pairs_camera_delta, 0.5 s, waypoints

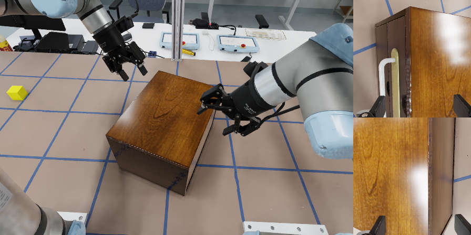R 94 14 527, -51 40 76, 77 61 20, 88. L -137 -135 657, 46 72 51, 80 -9 -60, 88. Camera 673, 3 -65 -76

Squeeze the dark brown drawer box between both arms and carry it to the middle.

R: position x=+1 y=-2 z=-2 rotation rx=+0.2 ry=+0.0 rz=+0.0 | L: position x=+0 y=-2 z=-2 rotation rx=+0.2 ry=-0.1 rz=+0.0
